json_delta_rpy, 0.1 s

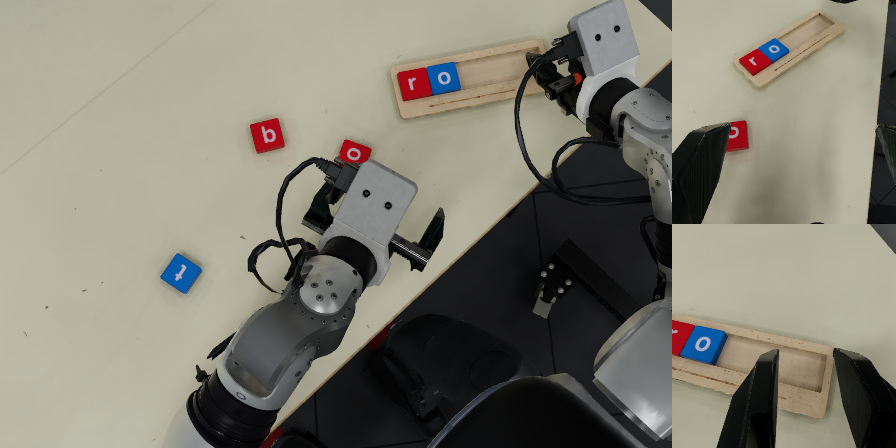R 247 -367 67, 80 -21 -56, -29 -96 -5, 32. L 240 -135 112, 22 -80 -56, -96 -28 1, 84. Camera 139 37 845, 16 -15 -98, -69 -73 0

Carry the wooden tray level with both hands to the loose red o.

{"right": {"position": {"x": -1.2, "y": -0.7, "z": -2.2}, "rotation": {"roll": 0.0, "pitch": 0.0, "yaw": -1.1}}, "left": {"position": {"x": 1.3, "y": -4.9, "z": -5.6}, "rotation": {"roll": 0.3, "pitch": 0.2, "yaw": -0.5}}}
